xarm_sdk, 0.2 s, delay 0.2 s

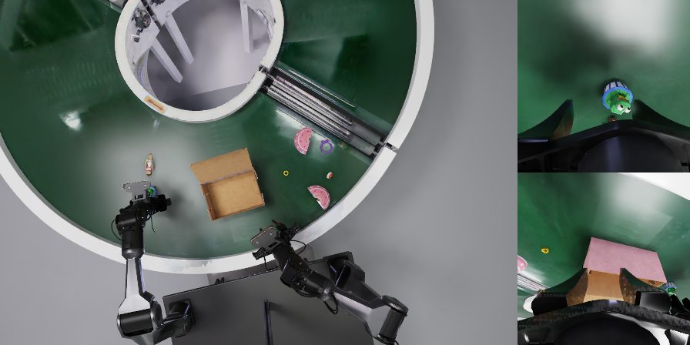R 239 -87 146, 46 17 -87, -34 94 0, 41. L 422 274 83, 29 5 -96, 7 99 8, 61. Camera 380 -85 1189, 4 -2 -100, -26 -97 1
right.set_servo_cartesian([238.5, -87.3, 145.7, -179.8, 29.4, -159.9])
right.set_gripper_position(415)
left.set_servo_cartesian([421.5, 274.0, 82.7, 175.5, 16.4, 174.5])
left.set_gripper_position(617)

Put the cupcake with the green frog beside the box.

right.set_gripper_position(427)
left.set_servo_cartesian([444.6, 287.6, 89.4, 176.8, 17.9, 174.9])
left.set_gripper_position(619)
